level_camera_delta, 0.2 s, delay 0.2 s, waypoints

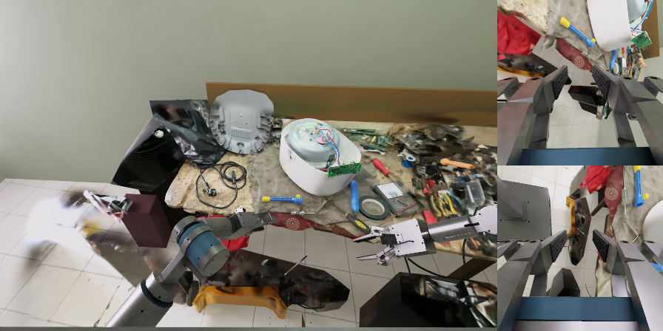R 359 716 369, -41 87 27, 5 -27 96, 47. L 63 659 428, 51 70 50, 76 -64 12, 44. Base. Camera 808, 0 68 73, 100 0 0

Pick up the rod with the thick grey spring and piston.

R500501500500500500499 L500500500501500501499 B519507502
